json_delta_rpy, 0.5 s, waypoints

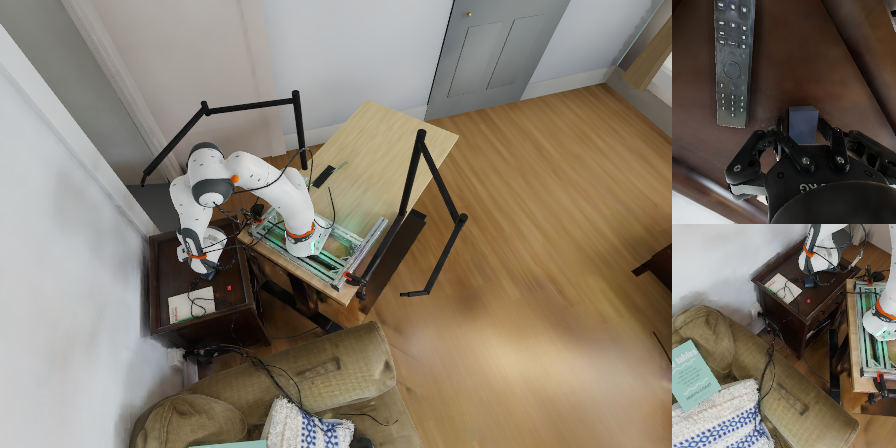R 291 -305 165, -1 0 -100, -18 98 0, 64. Camera 583 586 1640, -46 -31 -83, -57 83 0

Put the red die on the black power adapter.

{"arm": {"position": {"x": 3.5, "y": 5.6, "z": 46.7}, "rotation": {"roll": 0.0, "pitch": -0.2, "yaw": 0.6}, "grip": 0.73}}
